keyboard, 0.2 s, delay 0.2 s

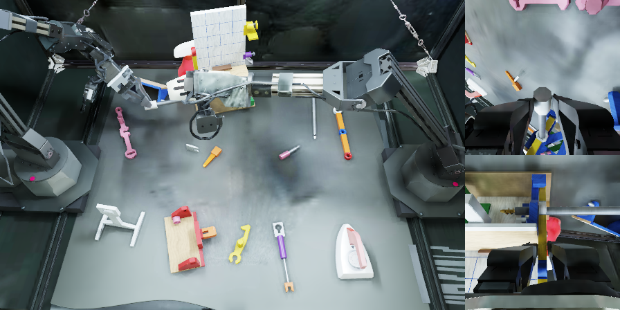R -97 670 652, -13 72 68, -98 1 -20, 10. L -235 721 628, 59 73 -35, -18 54 82, 20. Camera 810, -1 84 54, 100 1 0

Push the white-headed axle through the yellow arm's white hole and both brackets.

R> x10 L> d5 w1 x20
